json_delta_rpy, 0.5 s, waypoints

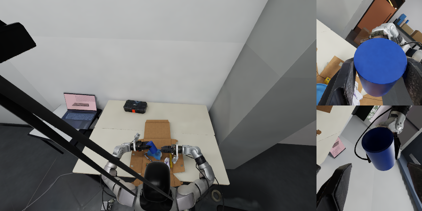R 277 -24 225, 3 99 -13, -61 12 79, 68. L 294 60 244, 12 -99 9, -78 -4 62, 50. Camera -79 -15 1034, 69 4 -72, 5 -100 0

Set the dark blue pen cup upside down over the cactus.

{"right": {"position": {"x": -1.9, "y": -33.1, "z": -19.8}, "rotation": {"roll": -4.1, "pitch": 34.7, "yaw": -12.0}, "grip": 0.83}, "left": {"position": {"x": -38.1, "y": 15.7, "z": -47.7}, "rotation": {"roll": 26.8, "pitch": -21.0, "yaw": -6.0}, "grip": 0.10}}
